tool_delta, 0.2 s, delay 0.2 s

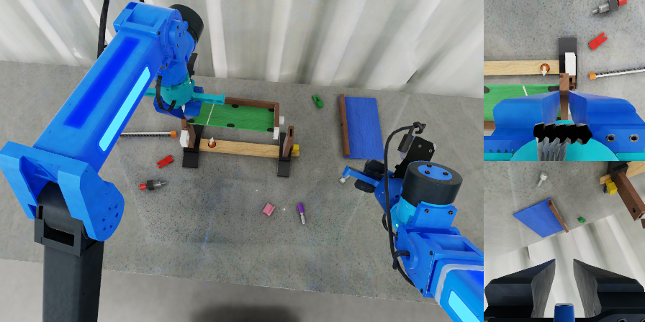R 257 565 221, 3 64 77, -92 -29 28, 22. L -120 564 336, -1 100 4, -99 -1 12, 10. Camera 750, 0 92 38, 100 0 0

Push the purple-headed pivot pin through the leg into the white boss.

R500500500500500500499 L515489493498504499490
